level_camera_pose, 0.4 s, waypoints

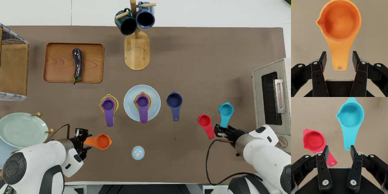R 357 686 -61, 2 96 28, 99 1 -12, 54. L -265 714 -129, 15 99 1, -3 1 -100, 54. Camera 753, 0 99 11, 100 0 0
R589672235502596528599501488054 L434679218515599501497501400054

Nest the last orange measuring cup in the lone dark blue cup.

R595672235504594534599500488054 L433679217515599500497500400053
